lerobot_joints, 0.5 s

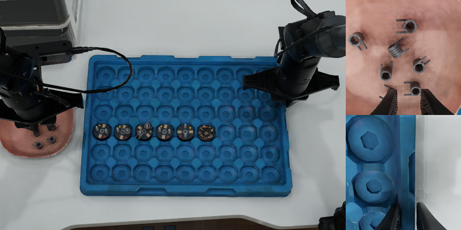R joints 10 106 -45 -3 31 20, 271 -249 30, 1 0 -100, -9 -100 0, 12. L joints -25 102 -44 4 37 -34, 245 189 54, -2 1 -100, 6 -100 -1, 18. Camera -160 -11 970, 40 -3 -91, -8 -100 0
{"right_j1.pos": 9.5, "right_j2.pos": 106.3, "right_j3.pos": -44.6, "right_j4.pos": -3.3, "right_j5.pos": 31.4, "right_j6.pos": 20.0, "right_grip.pos": 12, "left_j1.pos": -24.9, "left_j2.pos": 102.0, "left_j3.pos": -43.9, "left_j4.pos": 4.3, "left_j5.pos": 36.6, "left_j6.pos": -33.7, "left_grip.pos": 18}

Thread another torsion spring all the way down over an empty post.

{"right_j1.pos": 9.5, "right_j2.pos": 106.3, "right_j3.pos": -44.6, "right_j4.pos": -3.3, "right_j5.pos": 31.4, "right_j6.pos": 20.0, "right_grip.pos": 0, "left_j1.pos": -22.1, "left_j2.pos": 101.9, "left_j3.pos": -41.8, "left_j4.pos": 5.3, "left_j5.pos": 33.4, "left_j6.pos": -34.3, "left_grip.pos": 18}
